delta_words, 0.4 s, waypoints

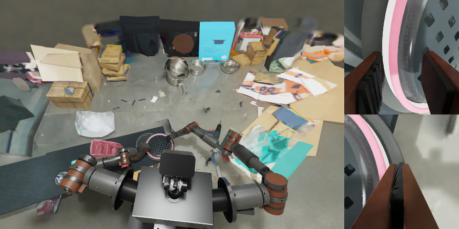R 19 1356 715, -38 88 27, 83 20 52, 0. L -167 1348 574, 47 82 33, 67 -57 48, 28. Camera 1540, 2 82 57, 100 -2 0

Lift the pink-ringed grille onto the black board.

R right 8 away 3 tipaway 0 L right 1 up 1 tipaway 0 close 1
